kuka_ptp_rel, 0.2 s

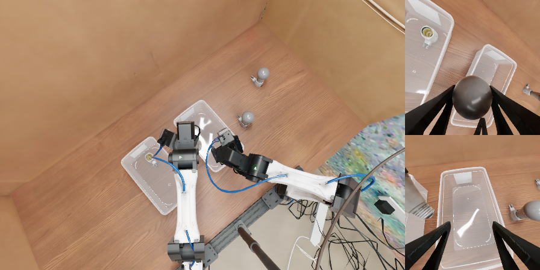R joints 32 75 49 -25 25 29, 329 -139 170, 71 -8 -70, -12 -99 -1, 74. L joints -35 120 118 -65 -7 -62, 414 -19 205, 40 -12 -91, 42 -86 29, 58. Camera 228 24 1026, 20 -14 -97, -61 -79 -1

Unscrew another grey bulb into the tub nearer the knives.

R: PTP_REL {A1 -5.35, A2 -3.59, A3 -2.07, A4 -1.81, A5 -2.87, A6 -2.71}
R: GRIP(79.1)
L: PTP_REL {A1 -2.49, A2 2.72, A3 2.42, A4 -1.05, A5 1.16, A6 -2.45}
L: GRIP(17.5)
